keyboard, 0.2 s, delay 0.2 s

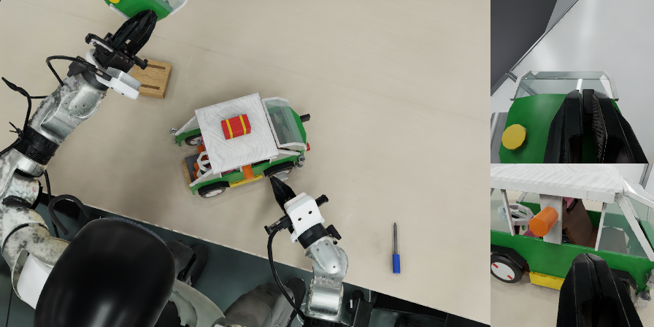R 51 826 225, -52 11 85, 85 -5 53, 0. L -143 611 416, 72 -49 50, 61 79 -10, 8. Camera 928, 0 95 30, 100 0 0

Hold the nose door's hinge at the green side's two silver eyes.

L> d20 r4 s19 i6 e3 j5 x8
